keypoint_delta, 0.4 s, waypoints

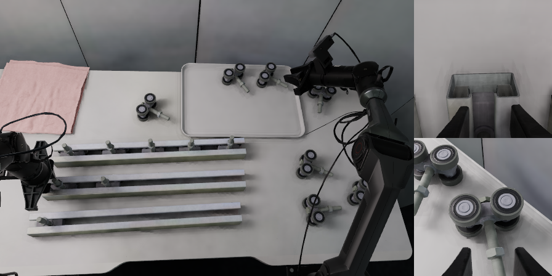R 322 752 570, -59 66 47, 66 4 75, 29. L -334 789 224, 0 100 0, -7 0 100, 30. Camera 843, 8 90 42, 100 -9 0

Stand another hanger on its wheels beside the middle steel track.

R483557518499502496504500504 L500511498502501499502499490
